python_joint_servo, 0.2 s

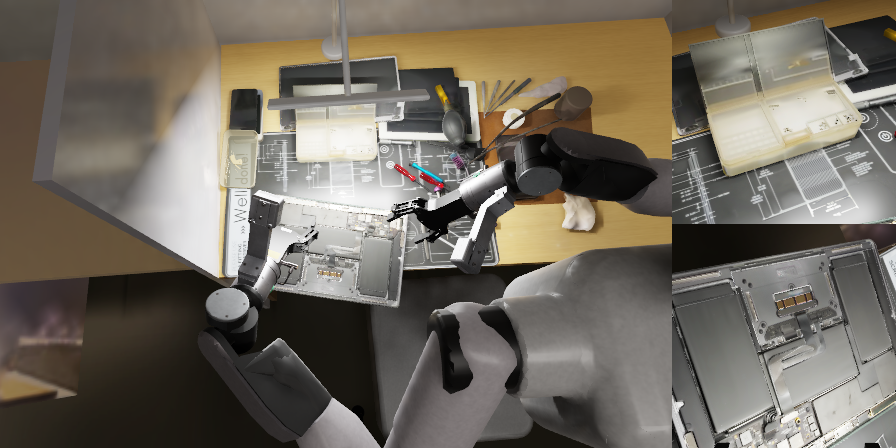R joints 45 12 -73 -108 -22 16 65, 221 209 151, -9 65 -76, 46 70 54, 70. L joints 46 16 -58 -119 -12 26 -69, 251 427 147, 73 -31 -60, -37 -93 2, 70. Camera 12 361 899, 29 -2 -96, -8 -100 0
right.servo_j([0.792, 0.202, -1.270, -1.888, -0.390, 0.288, 1.142])
right.gripper.move(0.070)
left.servo_j([0.794, 0.285, -1.020, -2.080, -0.215, 0.457, -1.210])
left.gripper.move(0.070)

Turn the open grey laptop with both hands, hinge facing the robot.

right.servo_j([0.908, 0.090, -1.477, -1.851, -0.431, 0.195, 1.125])
